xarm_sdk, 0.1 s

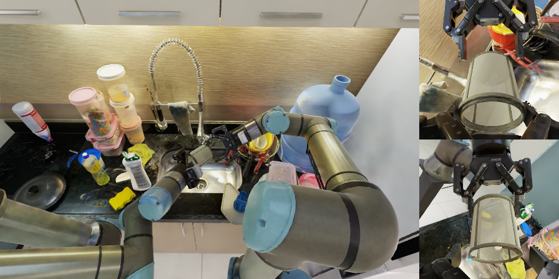R 453 -42 293, -20 86 -46, 59 48 64, 87. L 409 26 283, 83 -27 -49, -56 -44 -70, 78. Camera -66 -38 928, 68 0 -74, 1 -100 1
right.set_servo_cartesian([452.5, -41.6, 293.0, 125.7, -37.5, 169.4])
right.set_gripper_position(847)
left.set_servo_cartesian([408.8, 26.4, 283.2, -125.1, -30.9, -87.9])
left.set_gripper_position(761)

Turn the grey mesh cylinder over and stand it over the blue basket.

right.set_servo_cartesian([447.6, -20.4, 282.0, 125.8, -37.7, 169.4])
right.set_gripper_position(850)
left.set_servo_cartesian([408.8, 26.7, 283.2, -125.2, -30.9, -87.8])
left.set_gripper_position(369)
